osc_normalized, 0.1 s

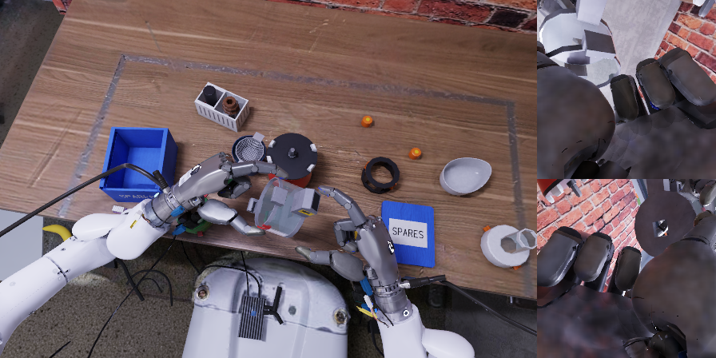R 355 -48 198, 25 96 -10, -92 20 -33, 92, tips -64 -112 232, -66 -220 232, -20 -138 138, 3 -141 131, 16 -149 122. L 370 27 209, -15 -95 -26, 92 -23 33, 87, tips -82 123 214, -85 225 213, -36 150 119, -14 155 117, 2 161 108. Camera 187 0 810, 36 6 -93, 17 -99 0

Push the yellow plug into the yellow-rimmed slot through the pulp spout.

[-0.006, -0.053, -0.004, -0.065, -0.056, 0.054, -1.00, 0.000, 0.000, 0.000, 0.000, 0.000, 0.000, 0.000, 0.000, 0.000, 0.000, 0.000, 0.000, 0.000, 0.000, 0.000, 0.039, 0.040, 0.014, 0.086, -0.019, 0.027, 0.09, 0.000, 0.000, 0.000, 0.000, 0.000, 0.000, 0.000, 0.000, 0.000, 0.000, 0.000, 0.000, 0.000, 0.000, 0.000]
